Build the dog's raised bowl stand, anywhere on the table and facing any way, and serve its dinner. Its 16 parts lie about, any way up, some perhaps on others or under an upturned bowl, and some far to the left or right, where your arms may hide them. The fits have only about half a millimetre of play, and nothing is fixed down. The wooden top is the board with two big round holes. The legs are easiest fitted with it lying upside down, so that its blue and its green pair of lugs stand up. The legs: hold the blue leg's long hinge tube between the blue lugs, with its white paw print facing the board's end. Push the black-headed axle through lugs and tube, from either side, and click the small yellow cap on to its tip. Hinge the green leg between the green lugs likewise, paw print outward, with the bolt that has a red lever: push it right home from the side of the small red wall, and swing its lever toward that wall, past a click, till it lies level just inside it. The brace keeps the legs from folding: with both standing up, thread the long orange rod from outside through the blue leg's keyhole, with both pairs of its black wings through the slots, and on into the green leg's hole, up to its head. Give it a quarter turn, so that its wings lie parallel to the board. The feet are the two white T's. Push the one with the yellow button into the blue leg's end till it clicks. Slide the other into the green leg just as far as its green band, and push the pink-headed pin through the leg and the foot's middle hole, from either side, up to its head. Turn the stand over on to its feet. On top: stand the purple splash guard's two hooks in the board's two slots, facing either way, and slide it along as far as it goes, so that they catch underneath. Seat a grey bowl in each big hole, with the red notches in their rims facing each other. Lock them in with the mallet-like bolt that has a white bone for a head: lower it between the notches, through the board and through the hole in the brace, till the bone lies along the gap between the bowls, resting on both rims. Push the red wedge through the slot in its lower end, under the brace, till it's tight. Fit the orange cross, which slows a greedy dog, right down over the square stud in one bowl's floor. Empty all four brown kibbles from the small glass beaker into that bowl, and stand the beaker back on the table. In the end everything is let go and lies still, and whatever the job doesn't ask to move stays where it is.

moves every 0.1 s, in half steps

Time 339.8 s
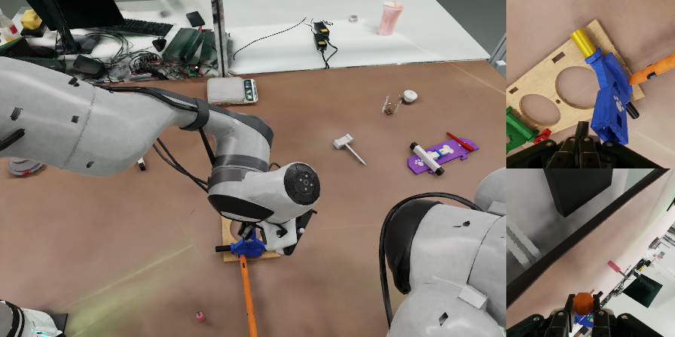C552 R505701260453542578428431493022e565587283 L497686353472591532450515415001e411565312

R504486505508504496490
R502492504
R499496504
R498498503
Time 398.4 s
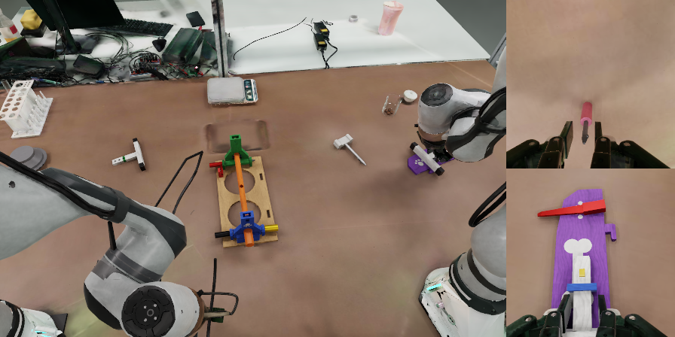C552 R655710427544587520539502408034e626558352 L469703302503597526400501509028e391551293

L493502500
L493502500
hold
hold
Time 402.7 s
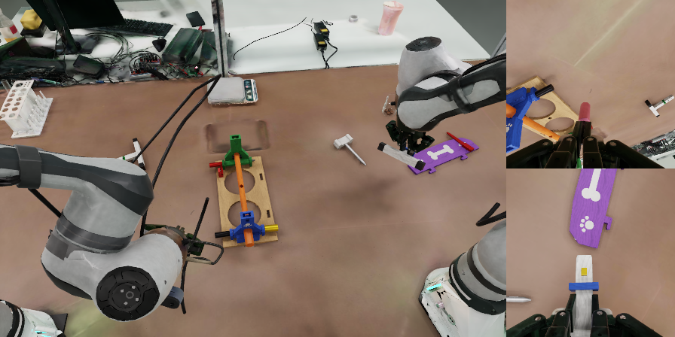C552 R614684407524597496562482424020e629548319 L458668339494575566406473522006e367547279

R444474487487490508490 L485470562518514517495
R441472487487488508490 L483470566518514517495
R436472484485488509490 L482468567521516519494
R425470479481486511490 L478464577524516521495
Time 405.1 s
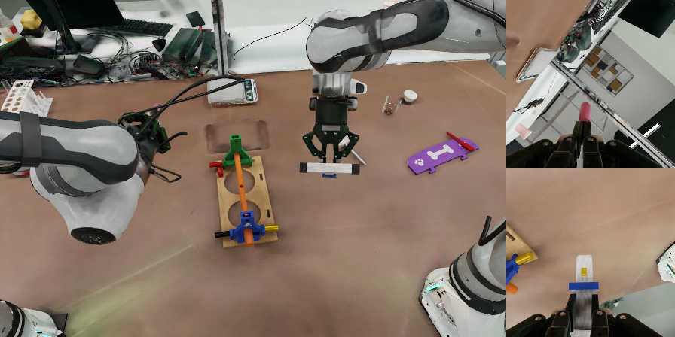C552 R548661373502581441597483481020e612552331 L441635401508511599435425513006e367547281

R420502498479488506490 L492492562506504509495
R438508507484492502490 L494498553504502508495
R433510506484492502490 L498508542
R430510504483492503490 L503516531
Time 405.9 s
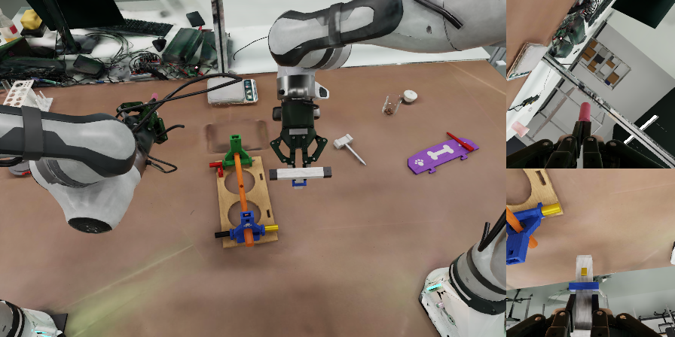C552 R527655364503569428600492497020e602557339 L440632407509507599437423512006e368547282

R418510496482492502490 L503516517
R433516506488494499490 L502510511
R431520507488494499490 L501504503
R426520504488494499490
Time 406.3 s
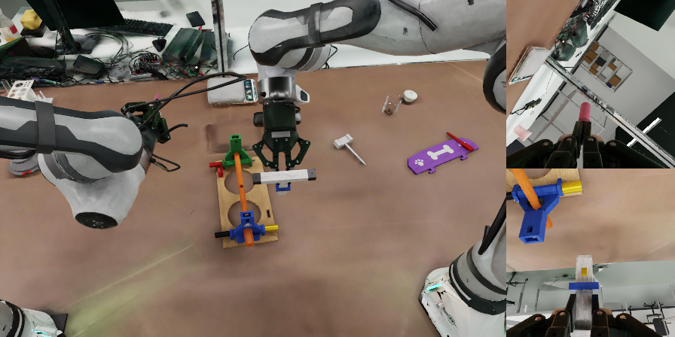C552 R518653359505564423600496504020e597561343 L441635409509509599437423513006e370547286

R416516497484494502490 L499494494
R433522506488496499490 L497492493
R431530507489496498490 L497492493
R432536508489496498490 L497492493
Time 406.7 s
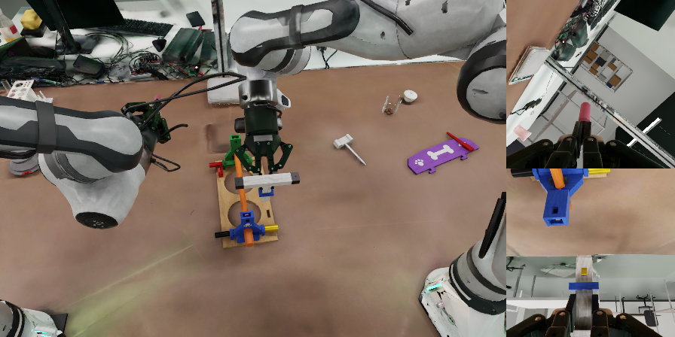C552 R507651354507558419600502510020e590566347 L441635409509509599438423513006e370547286

R431536507489496498490 L497492493
R435538507492498497490 L497492493
R448538514496500495490 L497492493
R465548520497502493490 L497494493
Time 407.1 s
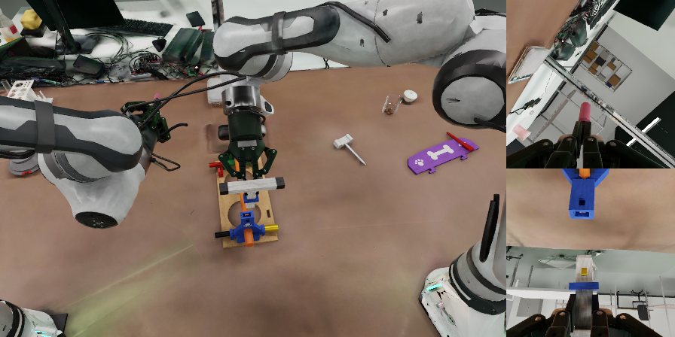C552 R499652351509554416599505514020e585571350 L441634409509509599437423512006e370547286

R479554524498504492490 L497498493
R487556527501506491490 L497502493
R491558528501506491490 L497504493
R491556528503506492490 L499504494
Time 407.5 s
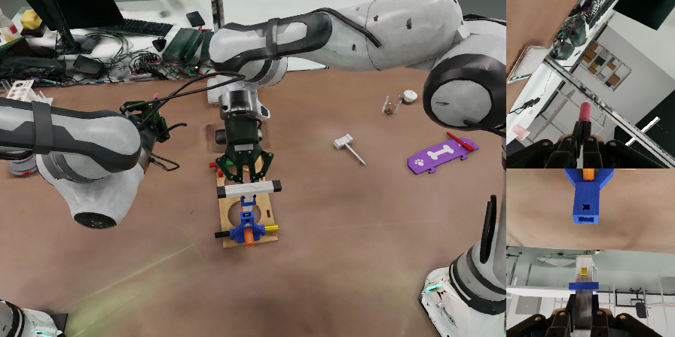C552 R498654351510553416599505514020e583573351 L441634409509508599437423512006e369547285

R490556527503506492490 L501502496
R488558528503506492490
R487558527504506493490
R486554529504506493490
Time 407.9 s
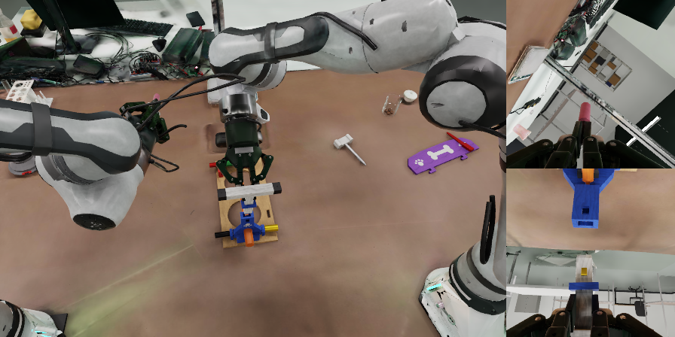C552 R499656350510552415599505515020e582574352 L441634408509508599438423512006e369547285

R486550529504508493490
R487546530506508492490
R488544528506508492490
R488544528507508493490
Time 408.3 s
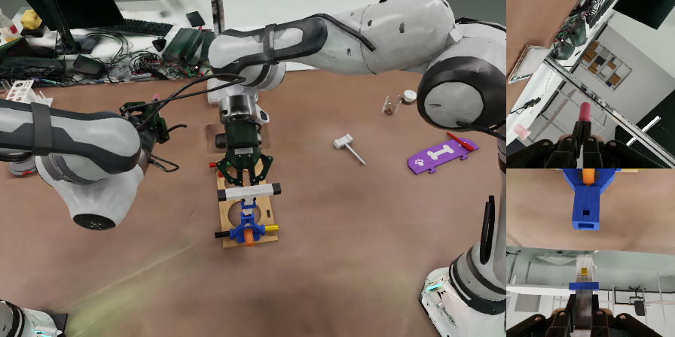C552 R498657351510552415599505515020e582575352 L441634408509508599438423512006e369547285

R488544528507508493490
R492540526506506492490
R497530522503504492490
R502516516503502492490
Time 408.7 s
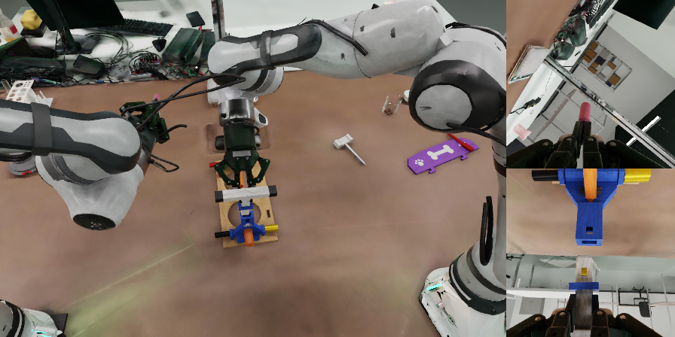C552 R497662353508552415599504512020e581577354 L441634408509508599438423512006e369547285

R504506512503500495490
R507498504
R507492500
R509492497
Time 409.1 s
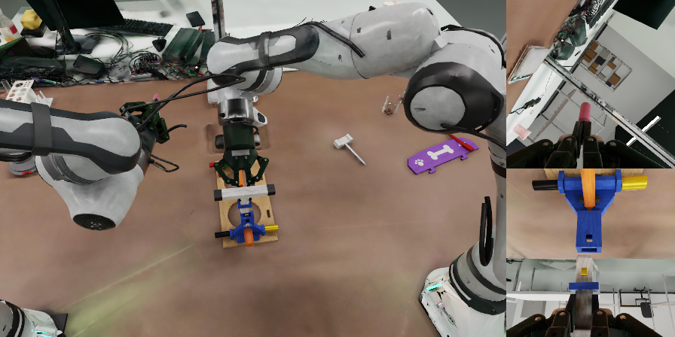C552 R496663355509553416599502511020e580579355 L441634408509508599438423512006e369547285

R509492494
R508494491
R507494493
R507494493
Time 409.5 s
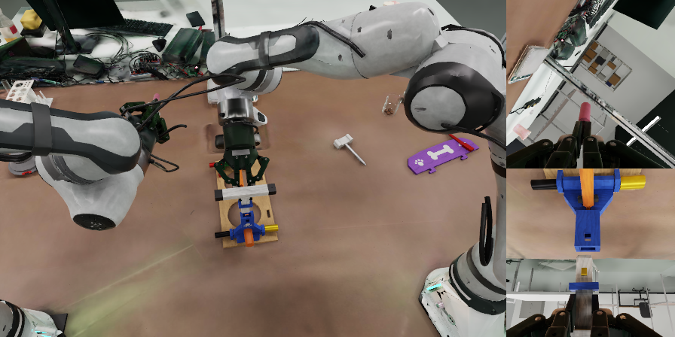C552 R496663355509553416599502512020e580579355 L441634408509508599438423512006e369547285

R506496494
R505498496
R503500495
R503502495
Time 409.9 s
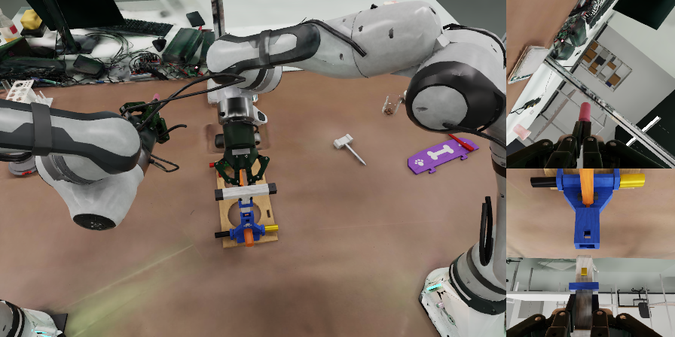C552 R497662354510553416599502513020e580578355 L441634408509509599438423512006e369547285

R502502497
hold
hold
hold
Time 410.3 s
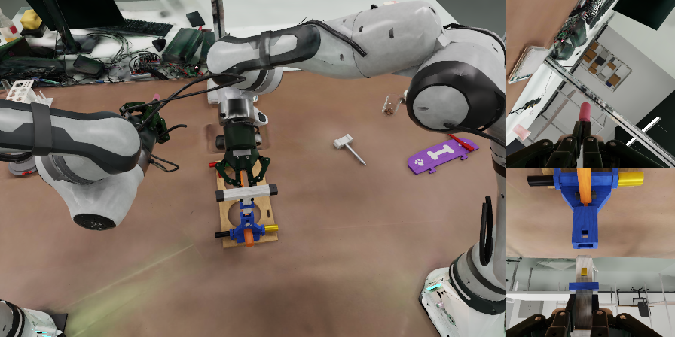C552 R497662354510553416599501513020e580578354 L441634408509509599438423512006e369547285

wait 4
R499506502
R499512502
R498516503501502498490
R498518503
R498514503
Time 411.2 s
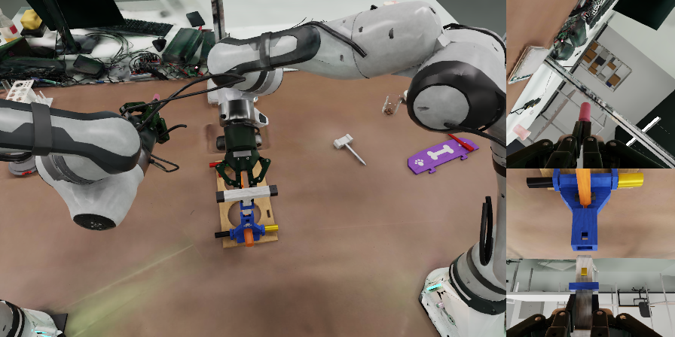C552 R497663354510553416599501512020e580578354 L441634408509509599438423512006e369547285

R498512503
R497510505
R497508505
R497508505
R497508505
R497508505
R498508503
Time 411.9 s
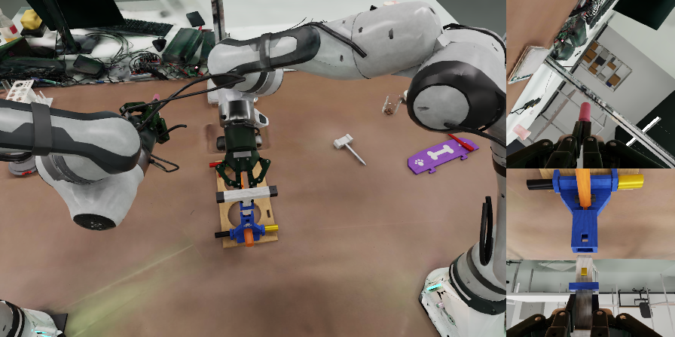C552 R497664354510554416599501512020e580578354 L441634408509509599438423512006e369547285

R498506503
R498506503
R498504503
R498502503
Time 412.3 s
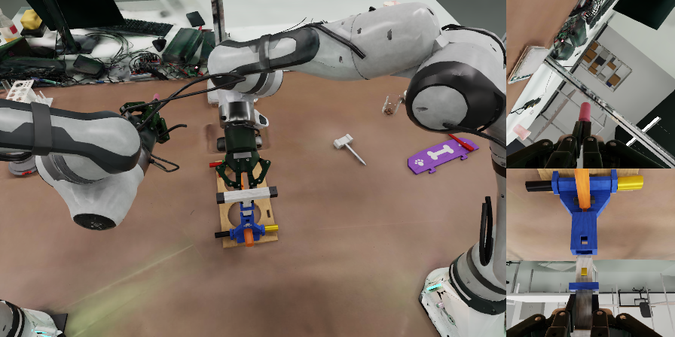C552 R497665354510553416599501512020e580578355 L441634408509509599438423512006e369547285

R498500503
R498498503
R498498503
R496498502
R496498502
hold
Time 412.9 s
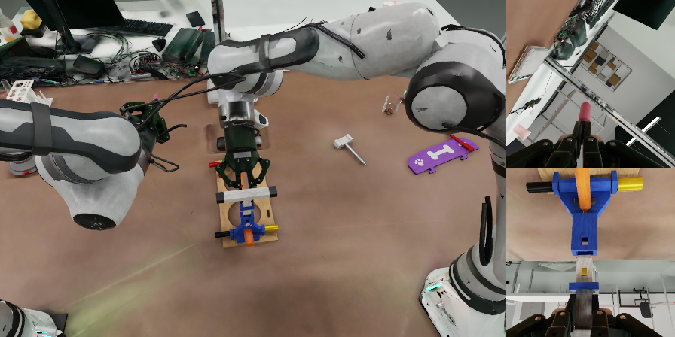C552 R497665354509554416599501512020e580578355 L441634408509509599438423512006e369547285

hold
hold
hold
R501502498499498497490
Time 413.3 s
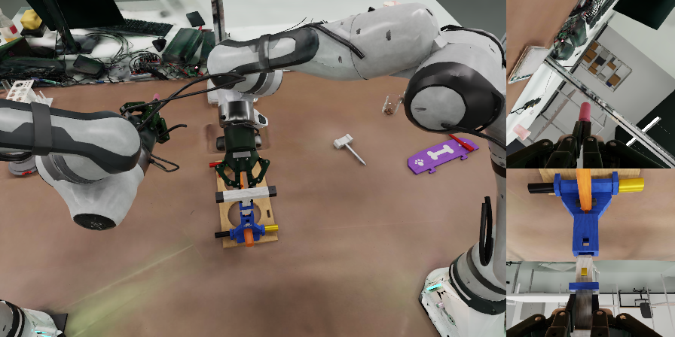C552 R497665355509554416599501512020e580579355 L441634408509509599438423512006e369547285

R504502498498496496490
R504506498
R502508497
R501510498
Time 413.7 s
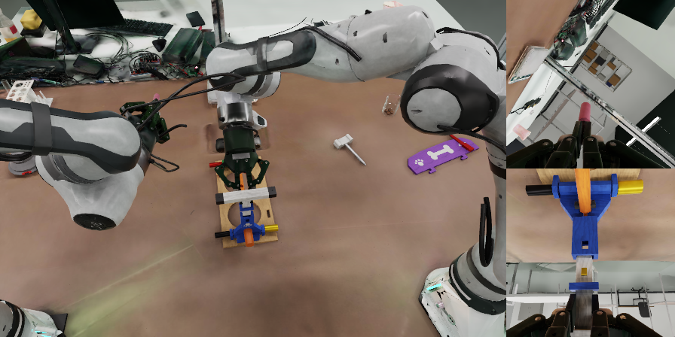C552 R497666355511553416599500513020e579580355 L441634408509509599438423512006e369547285

R504508498
R503504499
hold
hold
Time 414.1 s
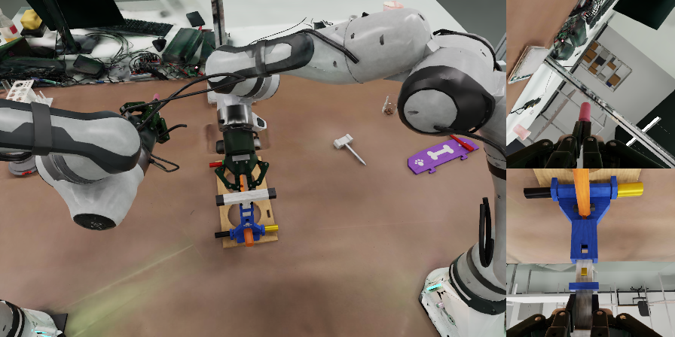C552 R497668355511553416599499513020e578581356 L441634408509509599438423512006e369547285

R503496499
R504496498
R502496497
R502496497
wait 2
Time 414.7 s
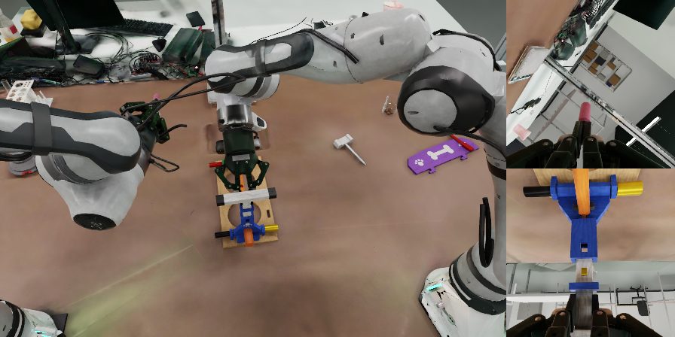C552 R497667354512553416599499513020e578581356 L441634408509509599438423512006e369547285

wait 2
R502506501
R502514501
R502522501
R501530503
R501534503
R499538504499500502490
